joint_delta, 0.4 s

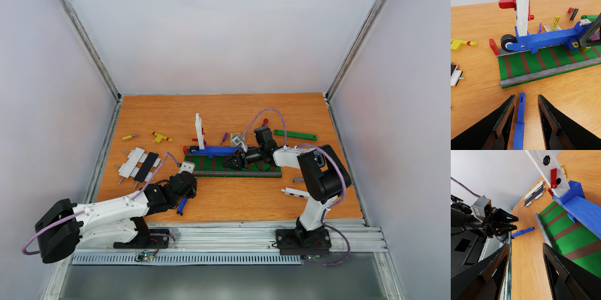R joints 24 101 48 7 -64 5, 273 -14 115, -10 95 -31, 68 -16 -71, 50. L joints -56 59 24 -14 -27 -29, 212 128 90, 70 -23 -68, -29 -96 3, 34. Camera -173 -9 944, 52 0 -85, 0 -100 0

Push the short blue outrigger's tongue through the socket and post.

R500500500500500500501 L485398475353578458501
